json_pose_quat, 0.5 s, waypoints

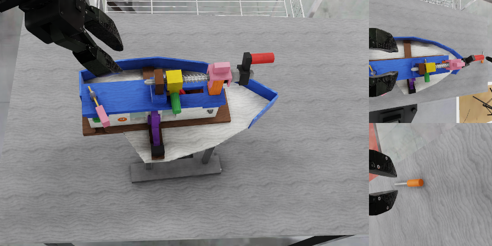R 513 -603 57, 41 -13 -90, 30 95 0, 25. L 501 44 334, 0 -48 -88, -100 2 -1, 36. Camera 153 3 867, 40 -10 -91, -6 -99 8
{"right": {"position": [0.513, -0.603, 0.057], "rotation": [0.217, 0.147, 0.965, -0.033], "gripper": 0.025}, "left": {"position": [0.501, 0.044, 0.334], "rotation": [0.174, 0.678, -0.691, 0.179], "gripper": 0.036}}

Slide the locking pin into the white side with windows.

{"right": {"position": [0.527, -0.608, 0.015], "rotation": [0.218, 0.138, 0.966, -0.031], "gripper": 0.024}}
